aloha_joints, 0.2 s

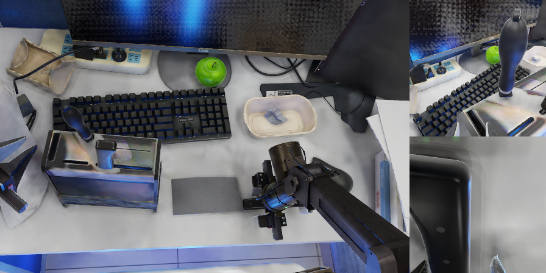R joints 9 77 35 -40 -11 97, 205 -238 18, 5 19 -98, -100 -3 -6, 48. L joints 7 38 37 -17 45 15, 256 210 269, 73 -63 -25, -65 -76 1, 21. Camera -5 4 870, 41 -14 -90, -7 -99 12
[0.125, 0.668, 0.641, -0.302, 0.794, 0.263, 0.24, 0.160, 1.352, 0.610, -0.696, -0.184, 1.697, 0.54]

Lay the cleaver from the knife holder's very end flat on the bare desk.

[0.125, 0.668, 0.641, -0.302, 0.794, 0.263, 0.23, 0.162, 1.286, 0.686, -0.833, -0.184, 1.695, 0.55]
